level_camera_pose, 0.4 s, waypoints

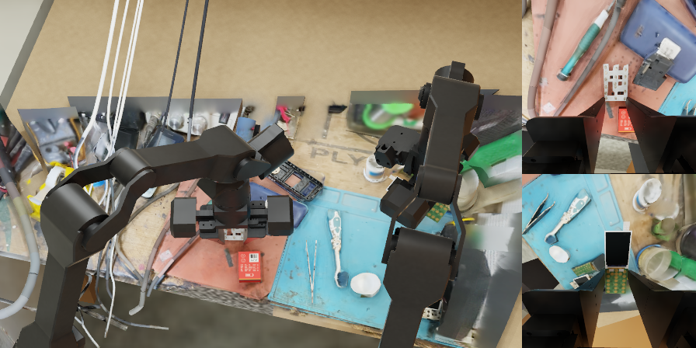R 251 1117 697, 0 100 -1, 62 0 79, 31. L -44 1195 673, 1 100 2, 100 -1 2, 29. Camera 1219, 0 83 56, 100 0 0
R563779424500600499562500579031 L489799418501600502600499502029

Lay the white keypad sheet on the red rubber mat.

R563779424501600499562500579026 L489800418500600501600500502042
